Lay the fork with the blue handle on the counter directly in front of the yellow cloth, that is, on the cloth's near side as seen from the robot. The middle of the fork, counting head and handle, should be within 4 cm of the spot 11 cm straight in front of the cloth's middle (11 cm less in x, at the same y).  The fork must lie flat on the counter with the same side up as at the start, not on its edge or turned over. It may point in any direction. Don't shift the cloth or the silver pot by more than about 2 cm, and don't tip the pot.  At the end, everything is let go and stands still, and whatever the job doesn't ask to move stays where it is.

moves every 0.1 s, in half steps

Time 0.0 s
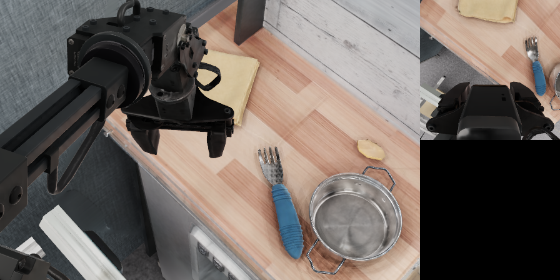C559 R494625323507600501401507511051

R523512501494492502490
R546528500489486504490
R563538499487488504485
R568542497487490506490
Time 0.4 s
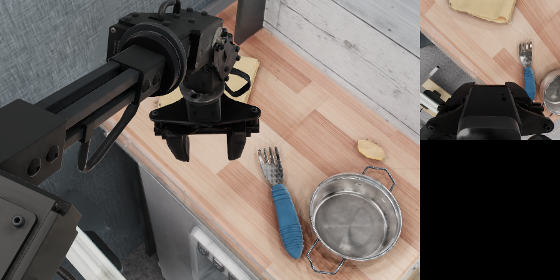C559 R502629324505600495400505499035

R560536496490492503494
R555538495490494503500
R549538495490492503500
R545536496492494502500
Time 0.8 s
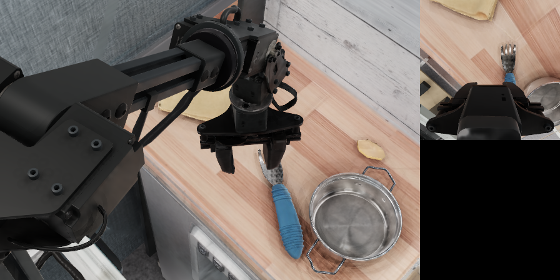C559 R512635324504599489400503491032

R536530495494496502500
R522518495
R515518495496498501500
R515520495496496501500
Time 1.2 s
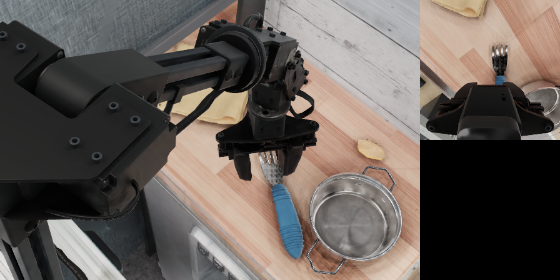C559 R515639324504599487401502487032

R515522495494496502500
R513520496496496501500
R511518496496496501500
R511518494
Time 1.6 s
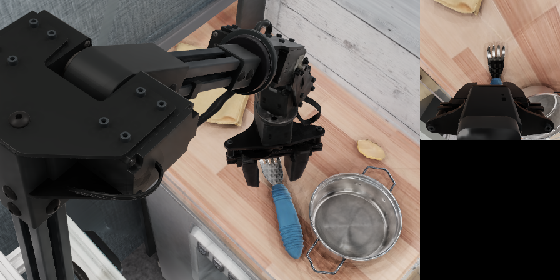C559 R517641323504599484401501483032

R511518494497498503500
R511516494
R507510496
R503506495
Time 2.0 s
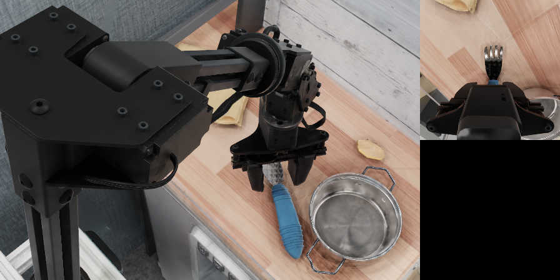C559 R519643323503598483402500482032

R503504497
R503504497
R501504496
R503504497
R501502497
R501502497
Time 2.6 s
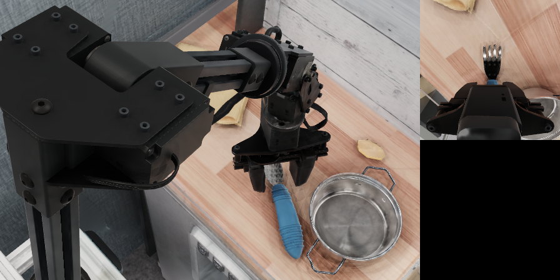C559 R519643323503599483402500483032

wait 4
R503514495
R505528490
R505532488
R498530488
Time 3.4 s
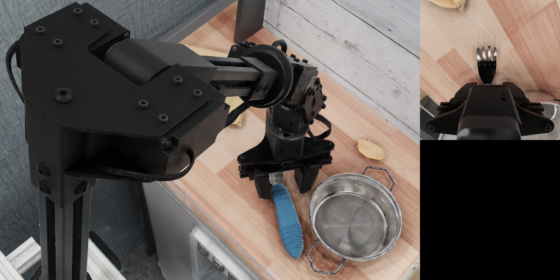C559 R521648323504599485402501483032

R497520490
R498514494
R499506496498498501468
R499504496498498501468
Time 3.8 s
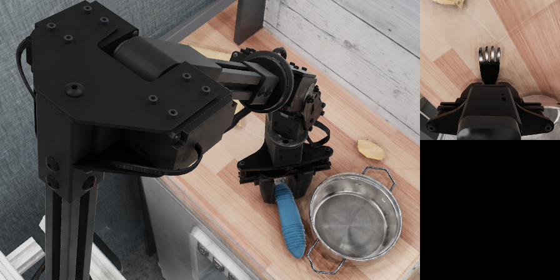C559 R521649322504599485402501482020

R499506496498500501480
R499504496498500501481
R497504497498500501481
R491488499
R488470502
R471458513500492500490
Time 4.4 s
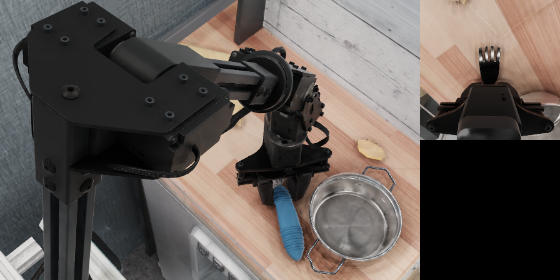C559 R520648321503598483402500482020

R460450532502484499490
R441462544502482499490
R431476547504484499490
R432482543504484499490
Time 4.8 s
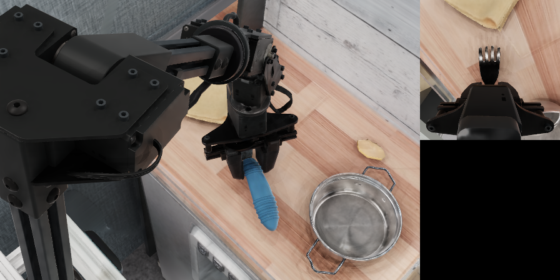C559 R510642328506598483404501471020

R432484543502484499490
R427490542501486502490
R429492541503486501490
R433496540503486501490
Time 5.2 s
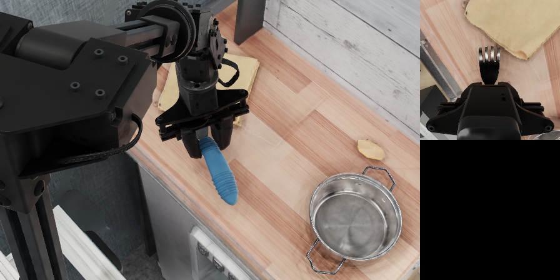C559 R499642334509598484407502463020

R440500536501488502490
R447502531501490502490
R453502525501492502490
R462500518501494502490
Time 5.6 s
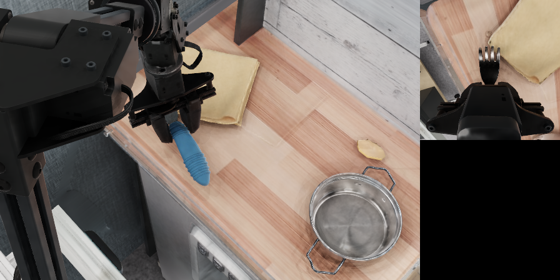C559 R491642339510598484410502457020

R471504515501494502490
R476508512
R480510510501496502490
R480508510
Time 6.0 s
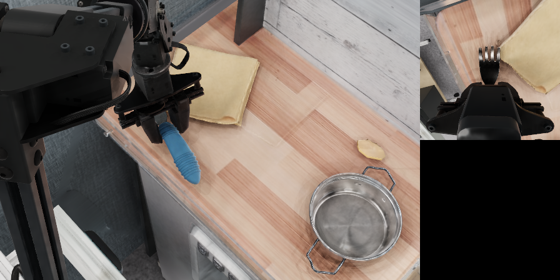C559 R488645340510598483411501454020

R480508510501496502490
R483506512503494503490
R483506512503494503490
R486502509
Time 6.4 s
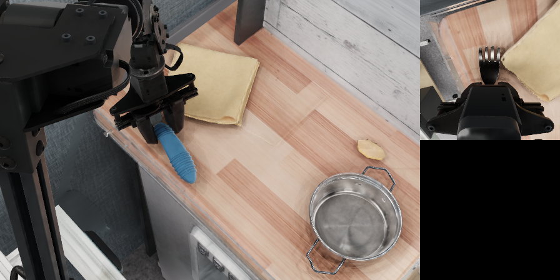C559 R487647341510598484412501452020

R488498508
R490496507
R489496506
R490496507
R490496507
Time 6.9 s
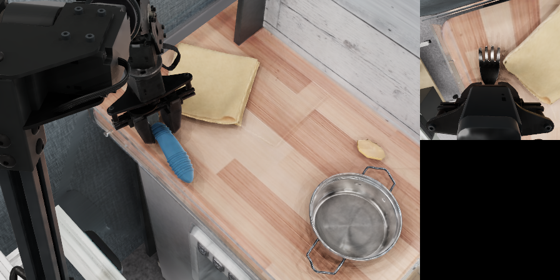C559 R486647341510598484413501451020

R495496504
R496498501
hold
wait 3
R497508499
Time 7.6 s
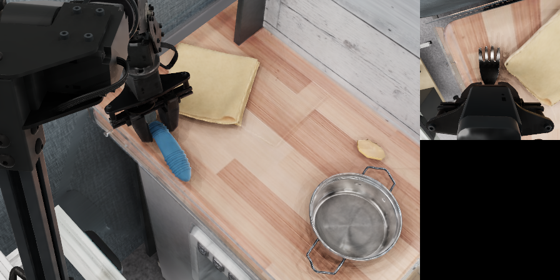C559 R485647342509598485413501451020

R495518497
R497518497
R499516496
R501510496497500499514
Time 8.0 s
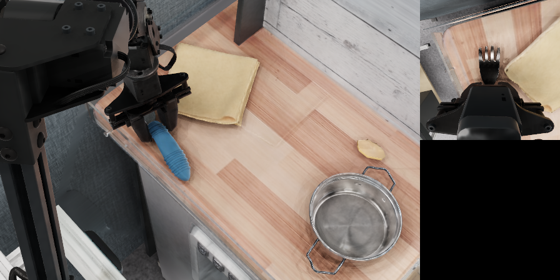C559 R485648343509599486413501450020

R499506496497502499512
R499504496497500499510
R501504496
R503504495
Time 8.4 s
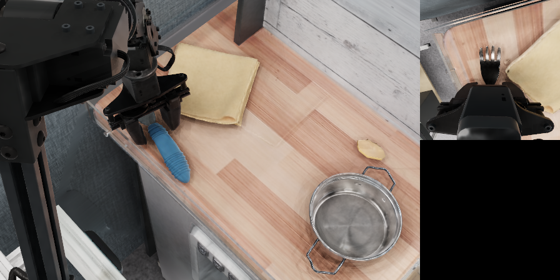C559 R484649343509599486413501451031

R501504496
R501486496
R501466497
R500442500
R501424504
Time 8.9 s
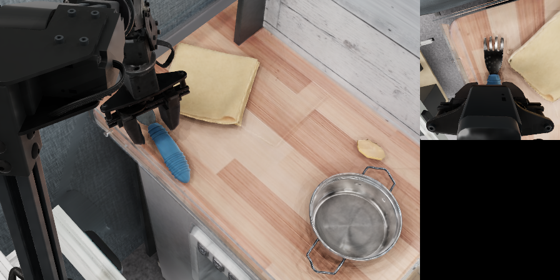C559 R484643340510598482412500452031

R501412508506500500520
R502408506506500500520
R500440506506500500512
R500474506
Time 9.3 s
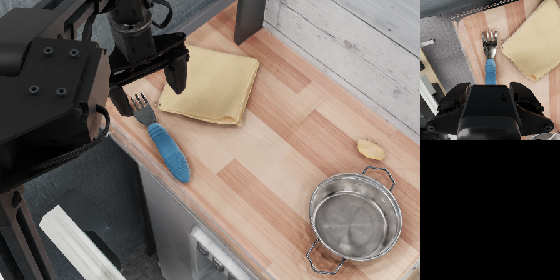C559 R485630341510598485412502452050

R498494501
R500494500
R500496500
R500496500
hold
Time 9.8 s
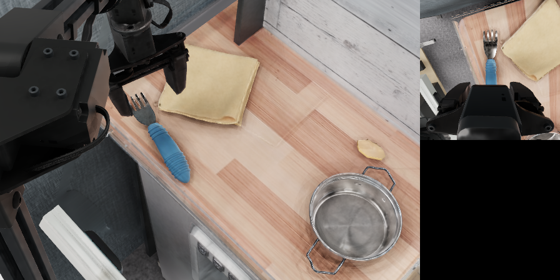C559 R484630341510598484412501452050

hold
hold
hold
hold
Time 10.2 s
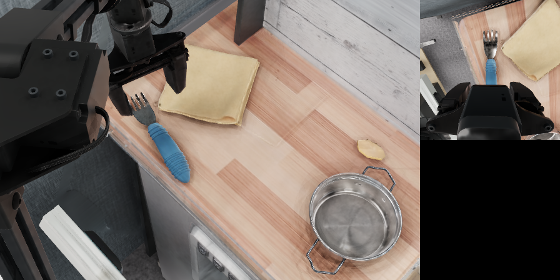C559 R484630341510598485412501452050

hold
hold
hold
hold
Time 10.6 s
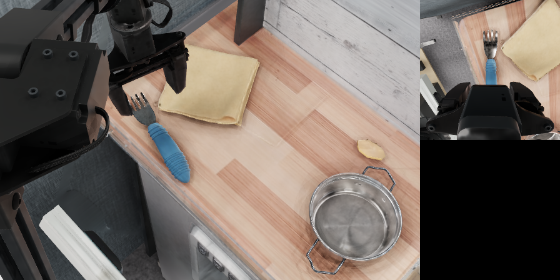C559 R484630341510598485412501452050

hold
hold
hold
hold
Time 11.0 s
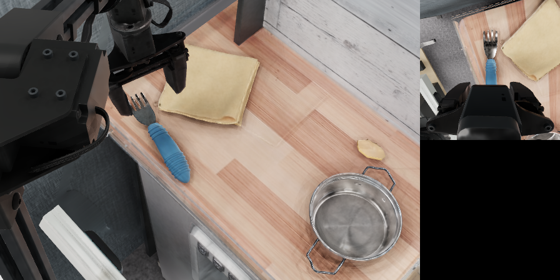C559 R484630341510598485412501452050

done
